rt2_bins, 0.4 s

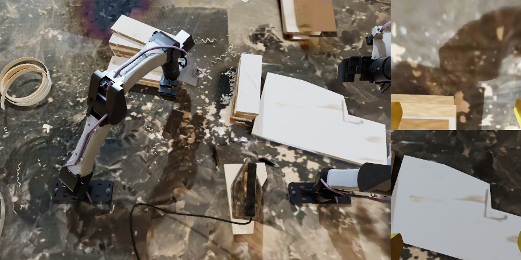R 277 -443 305, 50 -1 -87, -1 -100 1, 94. L 391 102 52, 5 -2 -100, -98 18 -5, 94. Camera -179 6 962, 39 1 -92, 1 -100 -1

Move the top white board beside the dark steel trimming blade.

0 128 128 128 128 128 128 0 131 148 126 128 128 128 0
